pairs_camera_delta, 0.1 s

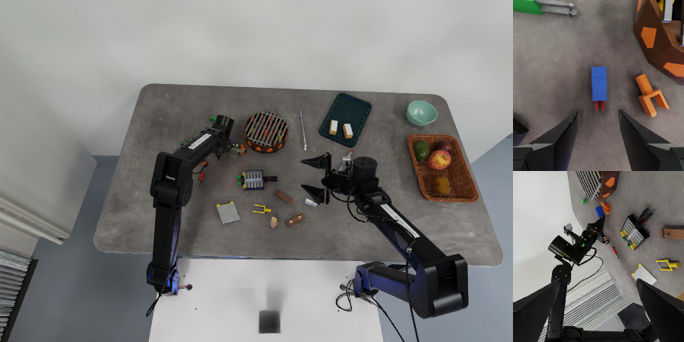R 150 11 900, -82 -23 53, 9 85 51, 87. L -119 -84 1140, 6 6 100, 97 23 -7, 41. Camera 979, 2 -49 -87

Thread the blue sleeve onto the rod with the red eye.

R: grip=+1 | L: position x=+3 y=-18 z=-6 rotation rx=+3.0 ry=+1.6 rz=-1.4 grip=+1
